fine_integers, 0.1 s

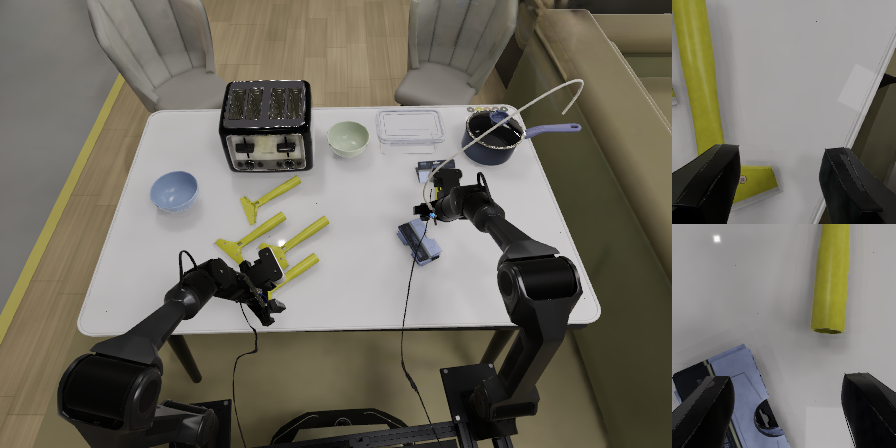R 453 -274 82, 43 1 -90, -2 -100 -2, 56. L 252 144 80, 16 -43 -89, -92 -38 2, 39. Camera -86 27 906, 54 -4 -84, -6 -100 0
45291,-27397,8187,-30475,458,-6888,5616,25225,14402,7989,23444,-15534,5447,3932

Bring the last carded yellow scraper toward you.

46989,-29125,8725,-30592,1472,-7975,5584,24133,14221,7607,23262,-15777,5131,4024
